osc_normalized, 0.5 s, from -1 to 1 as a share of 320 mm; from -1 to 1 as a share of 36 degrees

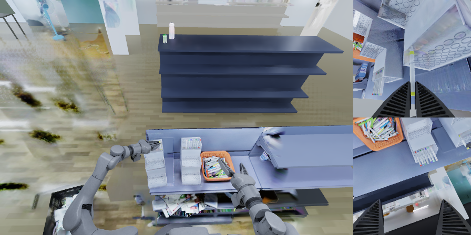R 347 -260 547, 93 3 -36, 10 94 32, 119. L 619 135 354, 56 -67 -50, 77 64 0, 8. Camera -58 57 1309, 70 -5 -71, -5 -100 2

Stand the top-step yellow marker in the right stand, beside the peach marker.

[0.000, 0.000, 0.000, 0.000, 0.000, 0.000, -0.98, 0.001, 0.000, 0.118, 0.000, 0.000, 0.000, 0.94]
